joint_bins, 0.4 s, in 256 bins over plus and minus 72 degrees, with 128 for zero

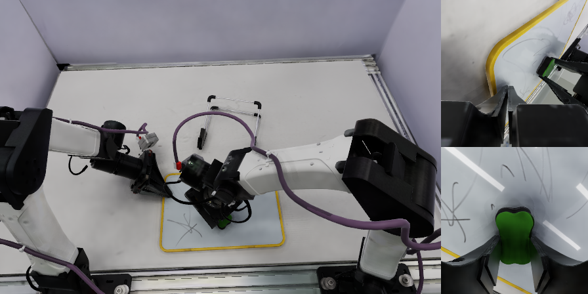R joints 63 104 63 -31 8 21, 166 8 21, 26 22 -94, 66 -75 1, 32. L joints -7 107 46 -23 51 -12, 237 140 15, -2 -79 -61, 4 -61 79, 0. Camera -125 -4 719, 58 0 -82, -3 -100 -2

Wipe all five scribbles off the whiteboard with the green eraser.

138 139 144 122 131 137 0 128 128 128 128 128 128 0
